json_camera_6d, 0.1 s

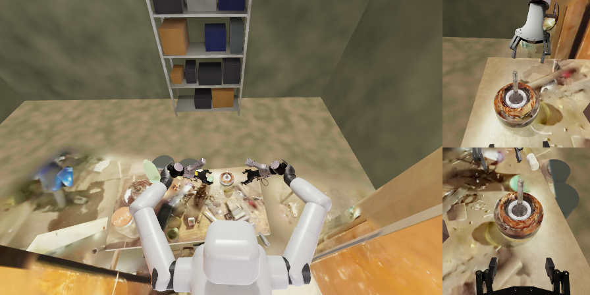R 153 202 1234, -73 31 61, 18 -77 61, 71. L -72 204 1235, 79 26 55, 17 77 -61, 71. Camera 1198, 0 -62 -78
{"right": {"position": [0.153, 0.202, 1.234], "rotation": [-0.658, -0.557, -0.506, 0.179, -0.769, 0.614], "gripper": 0.071}, "left": {"position": [-0.072, 0.204, 1.235], "rotation": [0.585, -0.577, -0.570, 0.169, 0.774, -0.610], "gripper": 0.071}}

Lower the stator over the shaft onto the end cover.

{"done": true}
